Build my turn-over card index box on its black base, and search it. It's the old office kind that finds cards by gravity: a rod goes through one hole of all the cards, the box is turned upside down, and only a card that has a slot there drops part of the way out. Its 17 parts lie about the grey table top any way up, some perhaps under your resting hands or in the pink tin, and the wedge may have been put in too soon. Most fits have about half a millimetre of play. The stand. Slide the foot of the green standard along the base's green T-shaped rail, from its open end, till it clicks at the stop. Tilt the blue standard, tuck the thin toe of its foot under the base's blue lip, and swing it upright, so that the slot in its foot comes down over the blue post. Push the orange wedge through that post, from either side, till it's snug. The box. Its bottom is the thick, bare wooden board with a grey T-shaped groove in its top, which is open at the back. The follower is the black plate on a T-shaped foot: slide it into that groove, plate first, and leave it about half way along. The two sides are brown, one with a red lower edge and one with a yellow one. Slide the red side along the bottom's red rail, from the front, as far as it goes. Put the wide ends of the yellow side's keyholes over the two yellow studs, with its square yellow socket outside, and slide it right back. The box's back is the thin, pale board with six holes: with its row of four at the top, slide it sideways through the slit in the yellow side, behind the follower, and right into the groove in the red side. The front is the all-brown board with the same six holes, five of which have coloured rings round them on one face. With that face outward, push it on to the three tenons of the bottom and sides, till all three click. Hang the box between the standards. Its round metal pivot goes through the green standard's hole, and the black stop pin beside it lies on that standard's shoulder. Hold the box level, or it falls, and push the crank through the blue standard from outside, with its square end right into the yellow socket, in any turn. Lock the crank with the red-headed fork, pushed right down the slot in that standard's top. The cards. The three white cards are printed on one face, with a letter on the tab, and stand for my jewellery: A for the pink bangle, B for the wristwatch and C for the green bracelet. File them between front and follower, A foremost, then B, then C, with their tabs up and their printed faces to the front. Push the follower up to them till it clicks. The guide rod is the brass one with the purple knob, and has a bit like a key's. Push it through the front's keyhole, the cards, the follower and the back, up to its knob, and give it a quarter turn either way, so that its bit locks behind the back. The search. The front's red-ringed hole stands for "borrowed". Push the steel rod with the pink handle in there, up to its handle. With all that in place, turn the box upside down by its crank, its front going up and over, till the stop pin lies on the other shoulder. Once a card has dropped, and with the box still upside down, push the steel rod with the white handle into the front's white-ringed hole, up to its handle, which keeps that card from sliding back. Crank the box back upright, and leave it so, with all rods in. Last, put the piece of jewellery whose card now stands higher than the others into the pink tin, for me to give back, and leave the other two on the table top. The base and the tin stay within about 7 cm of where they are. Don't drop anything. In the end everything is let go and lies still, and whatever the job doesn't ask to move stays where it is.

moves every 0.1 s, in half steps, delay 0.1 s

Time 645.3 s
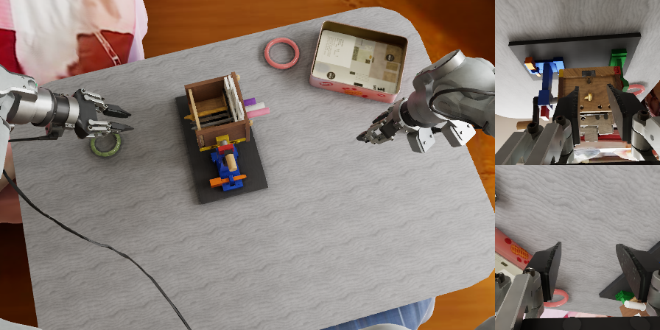C571 R558776363464592516432486428052e634653298 L440764364566573518473501596024e410661276

R574524529504486491500
R549516523503492494500
R547516519503492494500e479480513
R557520520503486492500e475480516
R578524528504486489500
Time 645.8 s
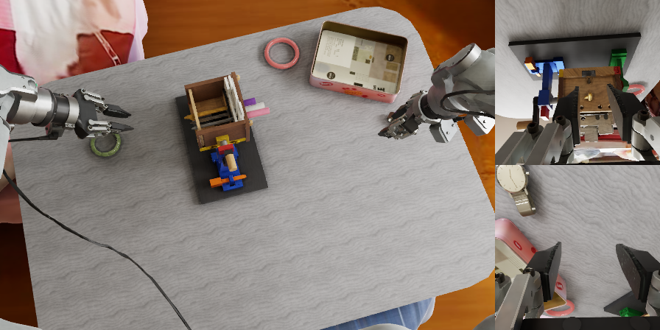C571 R571781368468594514442492419052e630650300 L440764364566573518473501596024e410661276

R551518521503492492500
R546516518501494494500
R544516516501490494500
R551518519503490492500
R540516515503492494500
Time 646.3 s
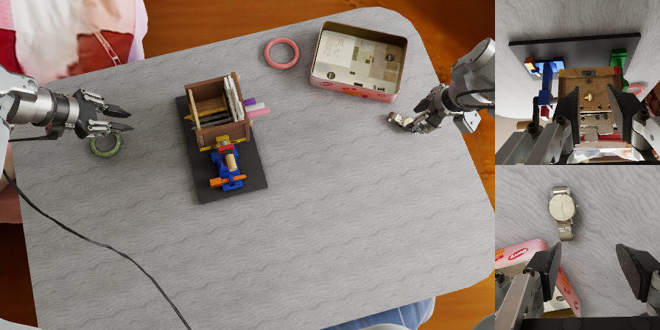C571 R584785373473595513450497413052e628650303 L440764364566573518473501596024e410661276

R528510511
R519514507500496498500
R511516506
R509516506
R507512507500498498500
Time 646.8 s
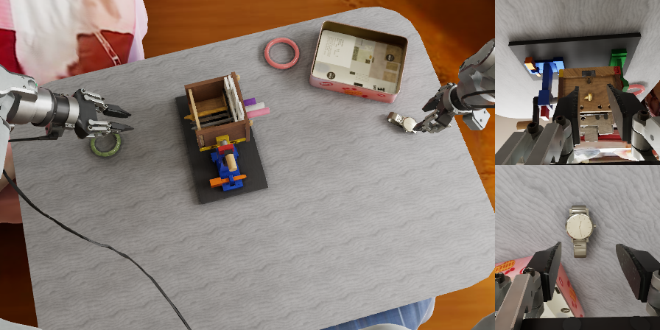C571 R590789375474596513453499412052e627651305 L440764364566573518473501596024e410661276

R505512507
R505512507
R505512505502498498500
R505508505
R502504502
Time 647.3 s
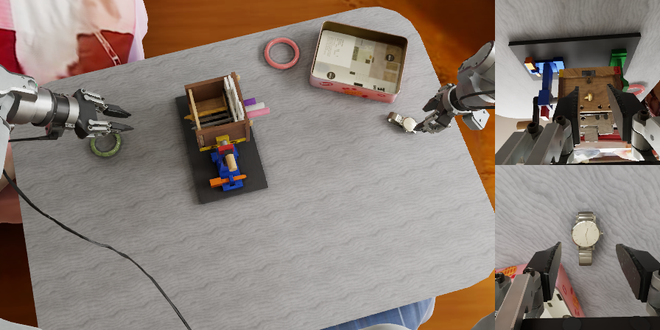C571 R591792376475596513454500411052e626653306 L440764364566573518473501596024e410661276

hold
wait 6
R498518502
R493530503500500502500
R494530499499500504500
R496524501
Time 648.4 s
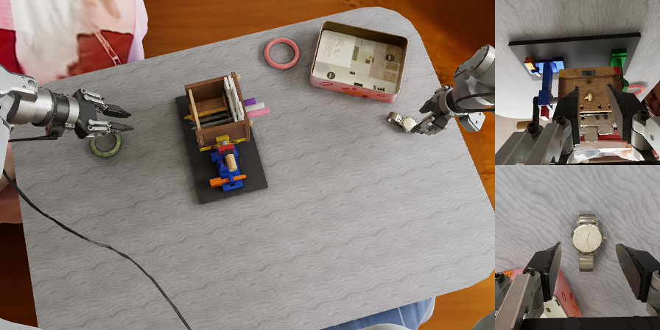C571 R590795377475596513455500411052e624655308 L440764364566573518473501596024e410661276

R495520503
R494518501
R496514501
R498514502
R498508502
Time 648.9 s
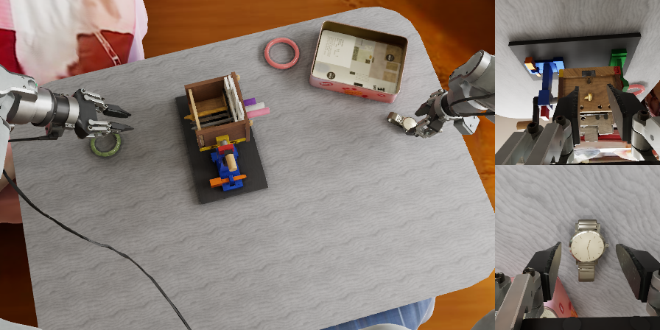C571 R589800377474596513455500411052e623658310 L440764364566573518473501596024e410661276

R498508502
R496510501
R496510499
R498506500
hold
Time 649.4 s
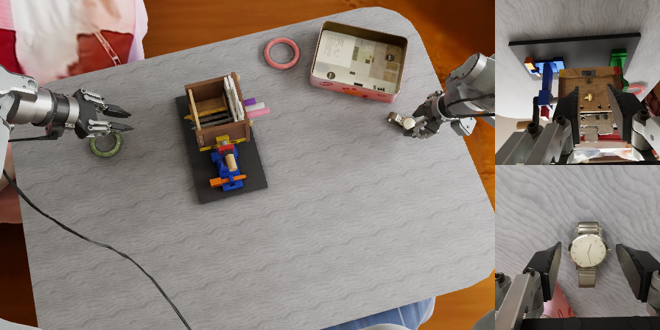C571 R588803378474596513455500411052e622660311 L440764364566573518473501596024e410661276

hold
hold
hold
R500500500500500500460
R500500500500500500460
R500500500500500500460
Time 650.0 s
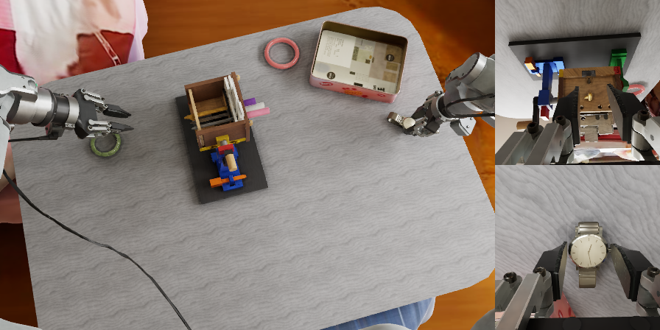C571 R588803378474596513455500411040e622660312 L440764364566573518473501596024e410661276

R500500500500500500464
R500500500500500500464
R500500500500500500464
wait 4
R500478500
R500456500
R495424507
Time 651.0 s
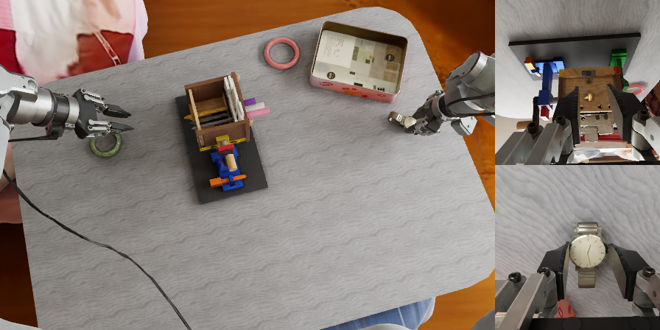C571 R588800378474596513455500411037e622658311 L440764364566573518473501596024e410661276

R492406511
R478398535
R469402549500500500490
R457418570
R450432585500500498490
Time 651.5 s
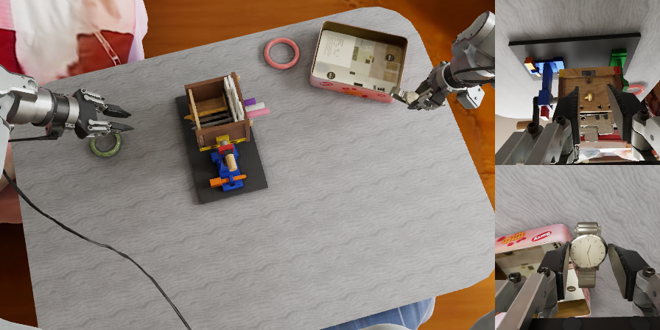C571 R585780382474596512455499411037e622648307 L440764364566573518473501596024e410661276

R455460579
R463482571
R469494561
R481496539
R480508543500502498490
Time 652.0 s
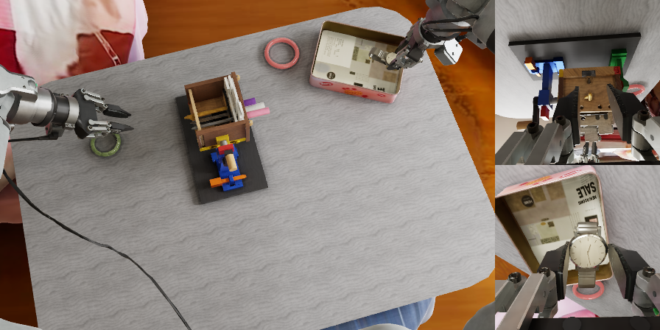C571 R572771401475596512455499410037e606650318 L440764364566573518473501596024e410661276

R473522550
R461526558
R475538548500500498490
R487554538
R495560519
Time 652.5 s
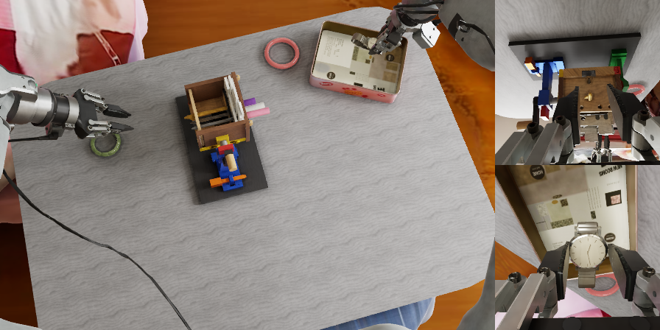C571 R565777413476596511455499411037e594660325 L440764364566573518473501596024e410661276

R501558508
R504532503
R502528500
R499528504
R500536498
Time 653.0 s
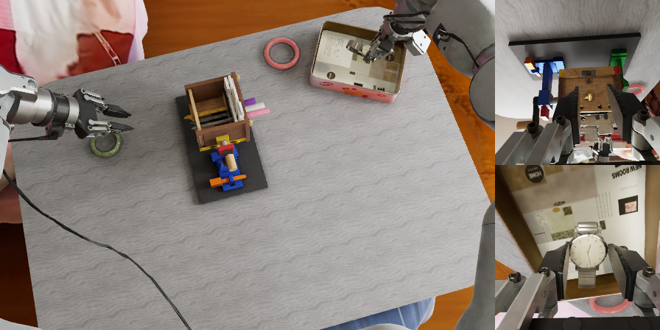C571 R564788415476596512455500411037e590670328 L440764364566573518473501596024e410661276

R502520500
R502514502
R499514504
R498518500
R500514500
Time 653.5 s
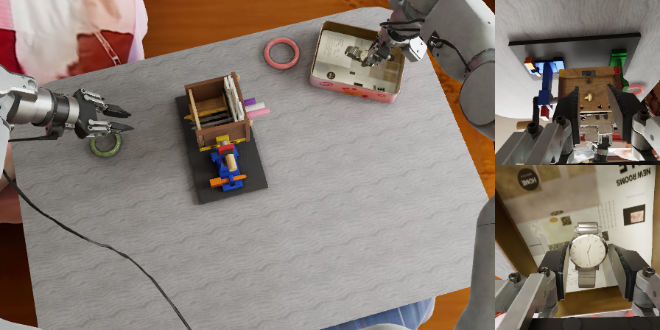C571 R564794415476596511455499411037e588675328 L440764364566573518473501596024e410661276

R500510500
R500510500
R500512500
R500510502
R500504502
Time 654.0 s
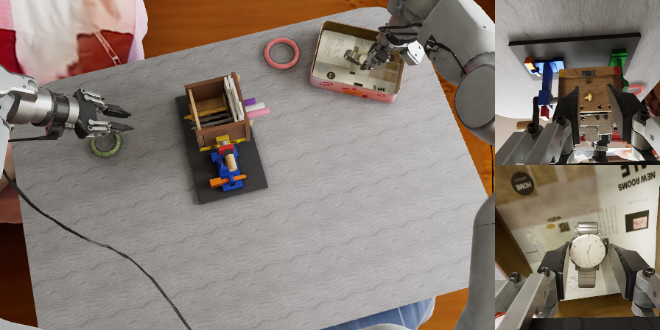C571 R564797414476596511455499411037e588677328 L440764364566573518473501596024e410661276

hold
hold
hold
R500506500
R500510500
R500514498
